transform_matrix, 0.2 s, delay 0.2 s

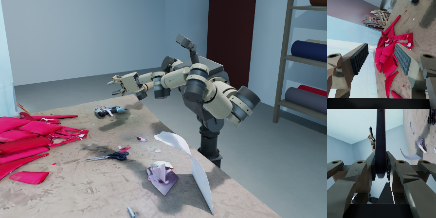R 433 -245 250, 31 92 23, -23 31 -92, 13. L 598 5 334, 57 -74 -35, -42 9 -90, 46. Base. Head -8 58. Camera 879 1622 808, -31 -89 -34, -94 33 0
right matrix: 0.924 -0.227 0.306 0.433 -0.231 0.305 0.924 -0.245 -0.304 -0.925 0.230 0.250; gripper: 0.013
left matrix: -0.701 -0.422 0.574 0.598 -0.664 0.093 -0.742 0.005 0.260 -0.902 -0.346 0.334; gripper: 0.046
base: 0.000 0.000 0.000
head: -0.137 1.011

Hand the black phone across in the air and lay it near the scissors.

right matrix: 0.924 -0.228 0.307 0.433 -0.231 0.307 0.923 -0.245 -0.305 -0.924 0.231 0.250; gripper: 0.000
left matrix: -0.858 -0.254 0.446 0.495 -0.507 0.282 -0.815 -0.106 0.081 -0.925 -0.371 0.290; gripper: 0.045
head: -0.136 1.013
